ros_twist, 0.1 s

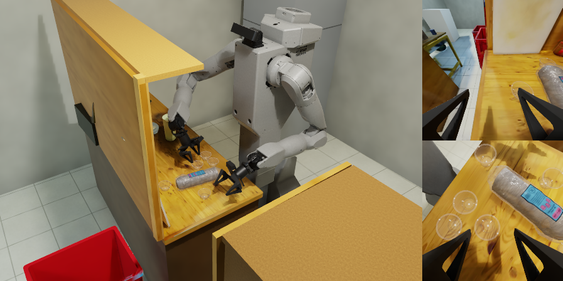R 405 -59 81, -26 45 -85, 86 51 1, 81. L 442 248 104, 92 -1 -38, -1 -100 0, 90. Camera 1227 1330 1292, -46 -69 -56, -83 56 0

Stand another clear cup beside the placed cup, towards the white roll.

right_twist: {linear: {x: -0.020, y: -0.004, z: -0.020}, angular: {x: 0.00, y: 0.00, z: 0.00}}
right_gripper: {position: 0.083}
left_twist: {linear: {x: 0.000, y: 0.000, z: 0.000}, angular: {x: 0.00, y: 0.00, z: 0.00}}
left_gripper: {position: 0.089}
